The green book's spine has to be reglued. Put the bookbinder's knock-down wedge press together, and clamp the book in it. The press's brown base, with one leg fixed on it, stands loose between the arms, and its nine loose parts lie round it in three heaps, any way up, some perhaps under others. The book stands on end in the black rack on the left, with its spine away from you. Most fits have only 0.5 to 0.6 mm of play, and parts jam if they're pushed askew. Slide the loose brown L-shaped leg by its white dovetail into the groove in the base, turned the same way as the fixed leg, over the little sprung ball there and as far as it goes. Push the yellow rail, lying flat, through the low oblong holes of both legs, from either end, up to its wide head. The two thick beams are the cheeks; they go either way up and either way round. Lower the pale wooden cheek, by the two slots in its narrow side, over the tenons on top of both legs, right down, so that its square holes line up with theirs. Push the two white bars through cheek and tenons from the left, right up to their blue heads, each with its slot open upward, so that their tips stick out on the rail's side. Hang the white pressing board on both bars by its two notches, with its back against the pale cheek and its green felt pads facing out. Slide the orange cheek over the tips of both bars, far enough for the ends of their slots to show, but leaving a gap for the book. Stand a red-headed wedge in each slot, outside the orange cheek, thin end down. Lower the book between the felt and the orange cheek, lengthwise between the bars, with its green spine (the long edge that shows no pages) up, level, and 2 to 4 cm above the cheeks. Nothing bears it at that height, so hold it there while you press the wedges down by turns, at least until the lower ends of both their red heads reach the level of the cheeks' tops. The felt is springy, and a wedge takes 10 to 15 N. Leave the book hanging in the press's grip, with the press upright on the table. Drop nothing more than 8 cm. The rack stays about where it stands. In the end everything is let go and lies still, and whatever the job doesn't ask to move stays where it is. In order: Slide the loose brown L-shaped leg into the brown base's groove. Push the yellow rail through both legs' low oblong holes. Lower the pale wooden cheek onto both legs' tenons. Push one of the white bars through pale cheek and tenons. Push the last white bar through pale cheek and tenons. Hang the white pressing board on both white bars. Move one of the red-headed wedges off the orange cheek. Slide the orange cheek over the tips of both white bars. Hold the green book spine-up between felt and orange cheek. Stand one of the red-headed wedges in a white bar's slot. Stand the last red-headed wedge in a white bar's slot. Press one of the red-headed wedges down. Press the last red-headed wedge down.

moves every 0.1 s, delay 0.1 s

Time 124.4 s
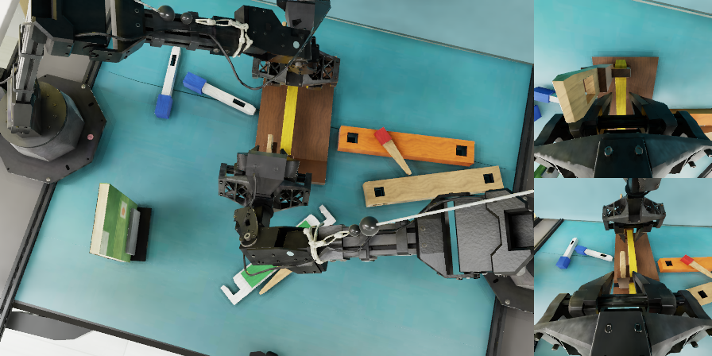C576 R503718316510549586599501488037 L514730354500598520600502490033

R498490482500500500526 L500480496
R496482468500500501515 L501467493
R492474457 L502458489
R498472462497503504500 L500457482502503497500
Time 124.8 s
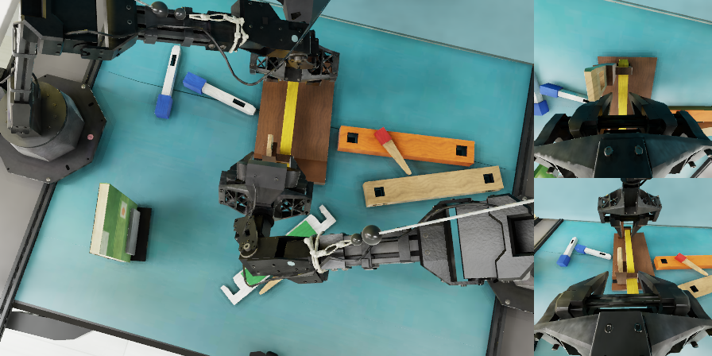C576 R503716312512549586599499487062 L513725353499598521600503492033

R507474473494507505500 L496460476504505496500
R513476481492509505500 L493463474505506495500
R519482494491511506500 L486470473505506496500
R522487501491512507500 L484472474505506496500
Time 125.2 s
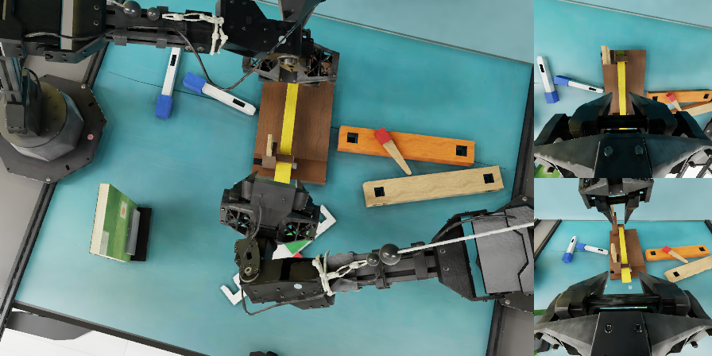C576 R506707300516555582598502480063 L511708346506597525599498487033

R526493508491512506500 L482473476505506496500
R530498513491513505500 L480474476505506496500
R531500514492514505500 L479475476505507495500
R531502513491514505500 L477477477506507495500
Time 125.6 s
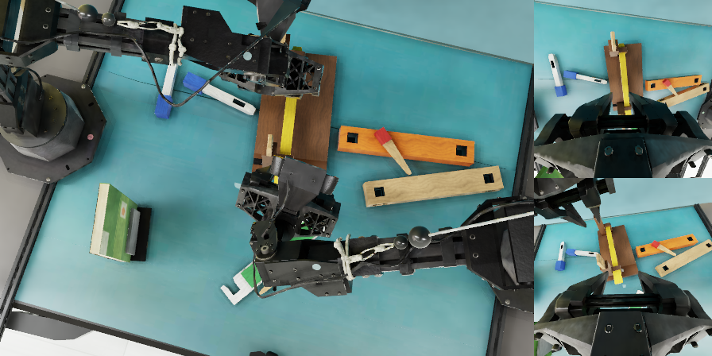C576 R513704302521563574595506468063 L506698339513595529598493481033

R531503512491513505500 L476478478506507494500
R531505512492513505500 L474480479506507494500
R531506512492513505500 L474480481505507494500
R531507510492514505500 L472482483505508493500
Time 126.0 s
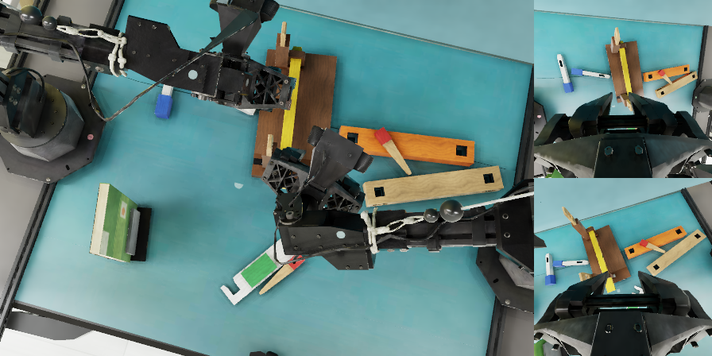C576 R525703306528573563587508452063 L496687331525591534595484472033

R531507509493514505500 L471483484505508493500
R532508508493514504500 L470485484505508492500
R531509505493514505500 L468488485505509492500
R532511504493515505500 L467489487505509491500
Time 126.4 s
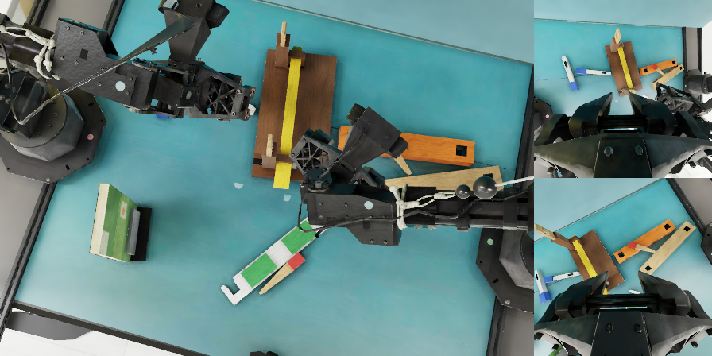C576 R536704310532579552578509438063 L485678325538585535589475463033

R530511503493514504500 L469491489504509491500
R532512502493515505500 L468495492504510490500
R534513500492517505500 L467497494504511489500
R528512499494514504500 L475500496503509491500
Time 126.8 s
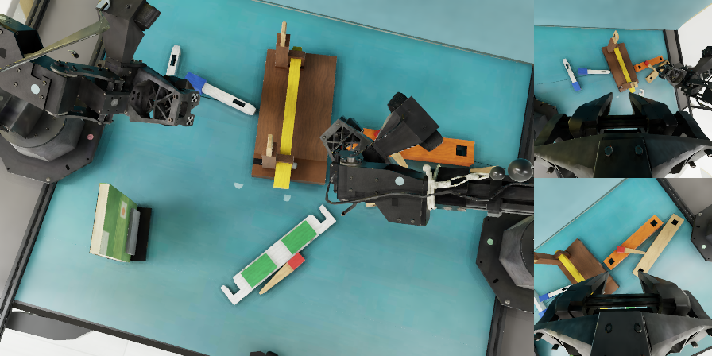C576 R547706311534585540566509425063 L472672322554577532580463454033

R529515498493515504500 L476503497503510490500
R533517495492518505500 L473506499503511488500
R537520493492521506500 L482507498503509492500
R537522491492522507500 L495508496503505498500
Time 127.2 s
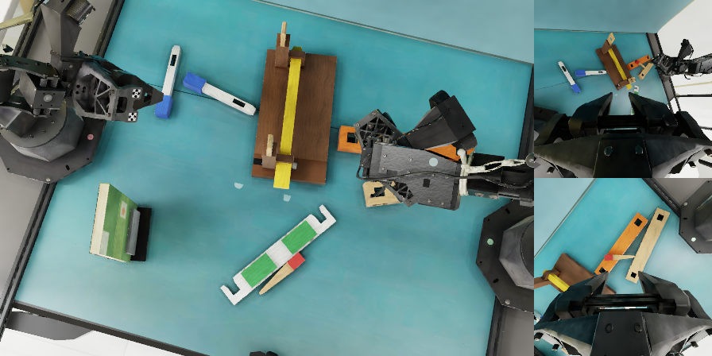C576 R558709310533590527550508414063 L461670323570567525568450446033

R535526488492521506500 L503508497504502502500
R531526487492520505500 L505508496504501503500
R523522490494515503500 L505507497504501503500
R517521491495512502500 L505508497504501503500
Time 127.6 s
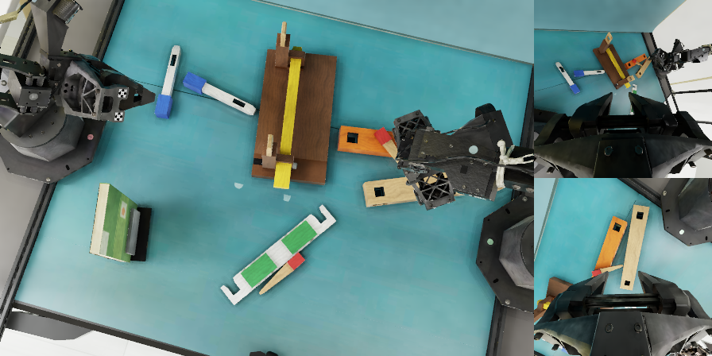C576 R570715308529595513528505404063 L459670323572565523565448444033

R513521492496510501500 L504507497503501502500
R512521493496509501500 L502504498
R511519494496508500500 L501502499
R509515495497506499500
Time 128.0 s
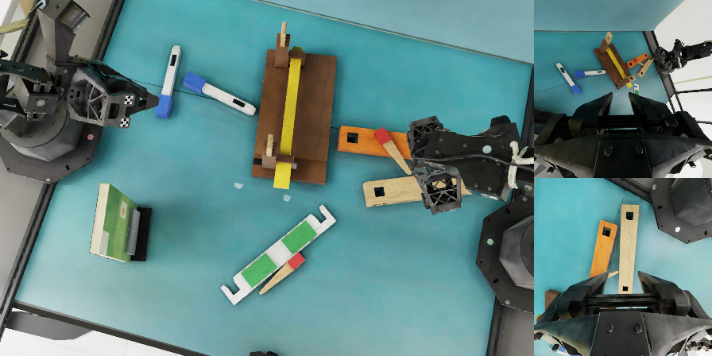C576 R574720306526596508518503402063 L460672322571566524566451443033

R506514496497505499500
R504514496497504499500
R504515497497504499500
R505516497497504498500
